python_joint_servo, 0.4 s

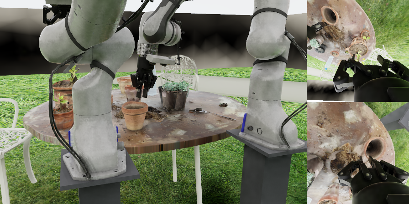R joints 35 3 13 -144 12 151 11, 315 69 125, -3 14 -99, -42 89 14, 32. L joints 4 -62 8 -161 3 125 5, 343 365 383, 44 -1 -90, -2 100 -2, 88. Camera -778 366 358, 93 -30 -23, -30 -95 0
right.servo_j([0.616, 0.051, 0.225, -2.506, 0.213, 2.633, 0.200])
right.gripper.move(0.032)
left.servo_j([0.067, -1.086, 0.146, -2.816, 0.053, 2.183, 0.094])
left.gripper.move(0.088)

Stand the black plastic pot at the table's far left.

right.servo_j([0.515, -0.109, 0.088, -2.563, 0.313, 2.598, -0.198])
right.gripper.move(0.040)
